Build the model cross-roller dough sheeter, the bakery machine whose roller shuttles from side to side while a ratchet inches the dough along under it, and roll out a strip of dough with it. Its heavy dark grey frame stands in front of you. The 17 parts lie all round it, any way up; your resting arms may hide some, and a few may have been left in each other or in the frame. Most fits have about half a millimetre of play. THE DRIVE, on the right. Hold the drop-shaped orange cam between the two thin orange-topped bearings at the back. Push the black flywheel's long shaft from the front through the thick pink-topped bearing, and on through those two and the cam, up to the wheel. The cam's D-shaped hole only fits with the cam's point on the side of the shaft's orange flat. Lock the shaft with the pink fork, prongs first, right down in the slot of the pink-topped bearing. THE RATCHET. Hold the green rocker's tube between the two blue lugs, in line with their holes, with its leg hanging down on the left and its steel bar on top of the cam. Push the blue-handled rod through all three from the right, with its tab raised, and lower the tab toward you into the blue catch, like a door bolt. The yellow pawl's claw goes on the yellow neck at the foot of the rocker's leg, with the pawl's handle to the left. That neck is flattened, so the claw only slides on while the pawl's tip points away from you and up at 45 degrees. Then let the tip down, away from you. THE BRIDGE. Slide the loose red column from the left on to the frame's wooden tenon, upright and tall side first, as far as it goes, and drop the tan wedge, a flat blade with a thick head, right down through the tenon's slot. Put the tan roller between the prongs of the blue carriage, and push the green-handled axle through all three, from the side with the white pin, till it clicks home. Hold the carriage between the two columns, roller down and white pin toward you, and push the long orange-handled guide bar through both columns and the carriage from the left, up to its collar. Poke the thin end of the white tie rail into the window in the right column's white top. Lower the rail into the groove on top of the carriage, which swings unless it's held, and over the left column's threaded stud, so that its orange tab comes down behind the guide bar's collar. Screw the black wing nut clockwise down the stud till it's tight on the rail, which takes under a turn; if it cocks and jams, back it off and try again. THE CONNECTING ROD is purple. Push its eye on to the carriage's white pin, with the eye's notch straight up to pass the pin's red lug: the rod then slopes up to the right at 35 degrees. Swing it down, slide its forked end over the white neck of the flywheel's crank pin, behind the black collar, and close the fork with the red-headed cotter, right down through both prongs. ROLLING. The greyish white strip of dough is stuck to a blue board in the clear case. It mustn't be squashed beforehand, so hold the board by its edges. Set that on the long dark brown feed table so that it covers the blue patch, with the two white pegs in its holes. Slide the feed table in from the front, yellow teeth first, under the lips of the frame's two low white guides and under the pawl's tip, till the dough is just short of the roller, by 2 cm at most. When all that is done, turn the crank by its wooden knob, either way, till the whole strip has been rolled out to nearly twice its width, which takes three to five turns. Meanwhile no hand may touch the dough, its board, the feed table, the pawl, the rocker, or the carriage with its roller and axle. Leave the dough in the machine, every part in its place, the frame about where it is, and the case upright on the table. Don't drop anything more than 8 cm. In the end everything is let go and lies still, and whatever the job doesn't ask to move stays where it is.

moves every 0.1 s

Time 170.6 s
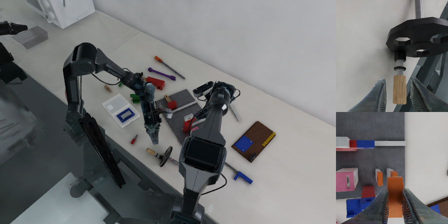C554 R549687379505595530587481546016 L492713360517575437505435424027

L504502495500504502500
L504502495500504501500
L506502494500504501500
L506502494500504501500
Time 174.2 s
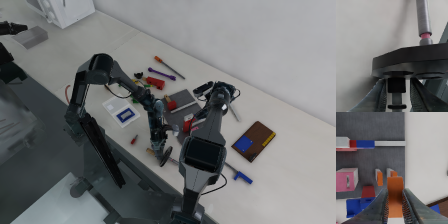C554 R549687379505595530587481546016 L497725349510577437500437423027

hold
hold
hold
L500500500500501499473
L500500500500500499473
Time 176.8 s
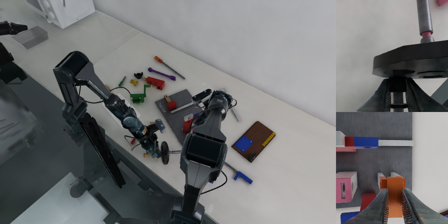C554 R549698379504595531587481546016 L495720350548585478533459415018

L511494506495481479490
L511493504492482478490
L510493500488486478490
L509495500486487479490
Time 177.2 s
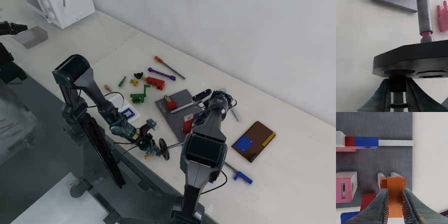C554 R549698379504595531587481546016 L496721352567573485541447426018

L511495501484490481490
L513495501483493482490
L515492502488497487490
L516491503493499491490
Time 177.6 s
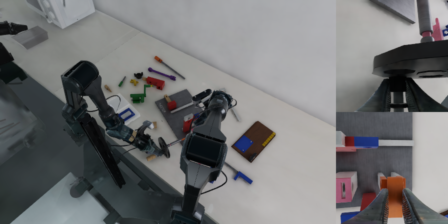C554 R549698379504595531587481546016 L498722353577561481539432438018

L516491504497500494490
L515492504499500495490
L517491504499500495490
L516491503499500495490
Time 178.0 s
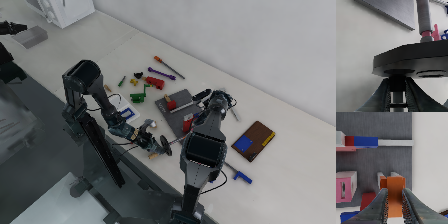C554 R549698379504595531587481546016 L500722355578560481538431439018

L513492502499500495490
L510494501500500496490
L509494500500500496490
L509492500499500496490
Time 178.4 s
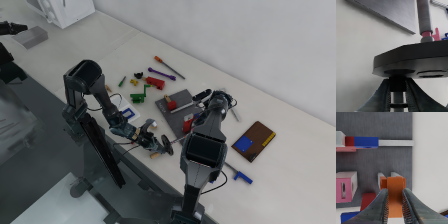C554 R549698379504595531587481546016 L501722355578560481538431439018

L509492500499500496490
L509492500499500496490
L507493499500501496490
L505495500500500497490
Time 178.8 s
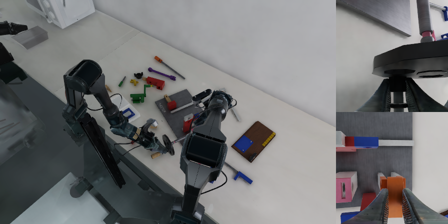C554 R549698379504595531587481546016 L502721355579558480537429439018

L503497500
L502498500
hold
hold
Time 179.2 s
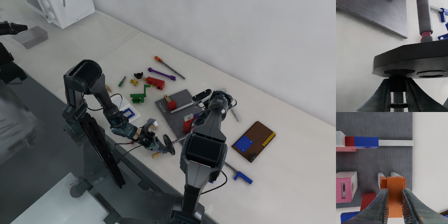C554 R549698379504595531587481546016 L503720355580557480535429439018

hold
hold
R500498501500501499490 L498500499500501500490
R500496502500501498490 L497500498
R501497501 L497500498
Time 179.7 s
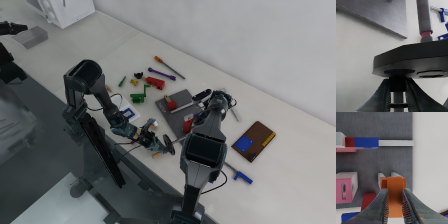C554 R549698379504595531587481546016 L503720355580557480535429439018

R502496501 L497501499
R502496501 L498501500
R502496501 L498501500
R502499501 L497501500
R502500501 L497501500
R502503501 L497501500
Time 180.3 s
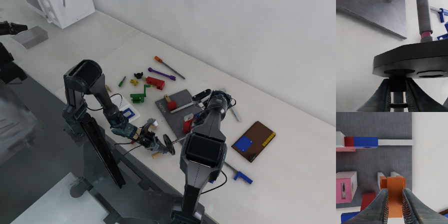C554 R549698379505595531587481545016 L503720355580557480535429439018

R501505501 L498501500
R501505501
R501504500
R501503500
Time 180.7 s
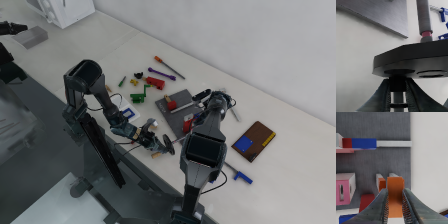C554 R549698380505595532587480545016 L503721355580557480535429439018

R501503499
R500503499
R499503499
R498503498
R498503498
R499502499
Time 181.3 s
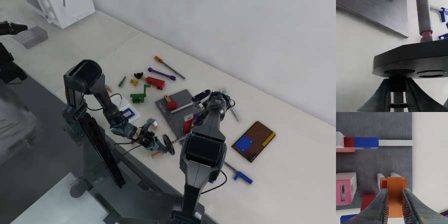C554 R549699379505595531587480545016 L502721355580557480535429439018

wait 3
R500501499499500501490
R500501500498500502490
R501501500498500504490
R501502500497500505490
R501502500497500505490
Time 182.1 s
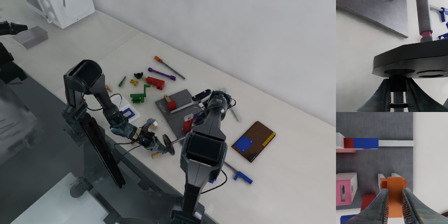C554 R549699380504595530587482546016 L502721355580557480535429439018

R501502500497500505490
R501503500496500506490
R502504500496500506490
R502504500496500507490
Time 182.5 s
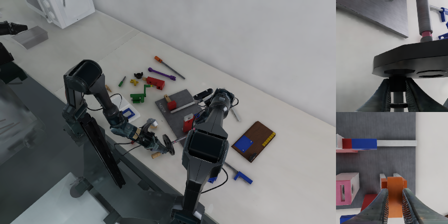C554 R549699380499596528588488546016 L502721355580557480535429439018

R502504500496500507490
R502504500496500507490
R503504500497500507490
R502503500498500505490
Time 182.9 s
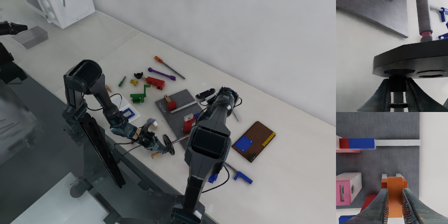C554 R550700380494597524588494546016 L502721355580557480535429439018

R501502500499500504490
hold
hold
hold
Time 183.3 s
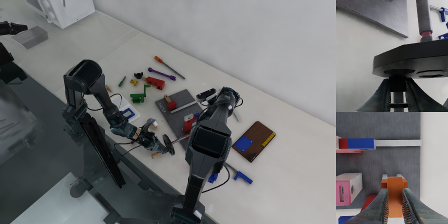C554 R550701380492597524588495547016 L502721355580557480535429439018

hold
hold
hold
hold
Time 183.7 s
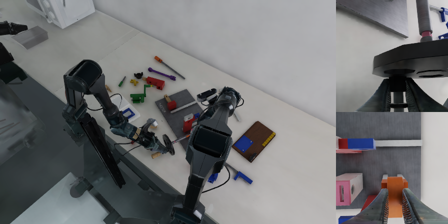C554 R550701380491597524588497546016 L502721355580557480535429439018

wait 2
R501503500
R501506500499500500490
R501509500
R500510499
